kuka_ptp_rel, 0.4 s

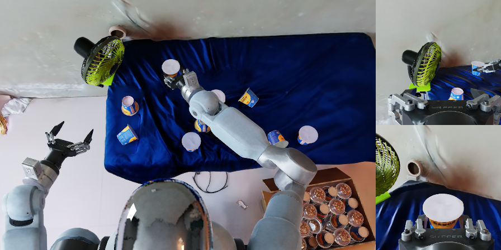R joints -8 66 -34 80 63 -26 23, 714 39 86, 78 42 -47, 48 -88 0, 58. L joints 96 -62 -71 -134 -40 34 23, 415 328 209, 91 -26 -31, -27 -96 2, 104. Camera -3 -31 1159, 41 0 -91, 1 -100 0

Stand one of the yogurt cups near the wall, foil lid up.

R: PTP_REL {A1 1.05, A2 1.97, A3 -2.11, A4 -4.28, A5 0.27, A6 2.94, A7 0.34}
R: GRIP(26.7)
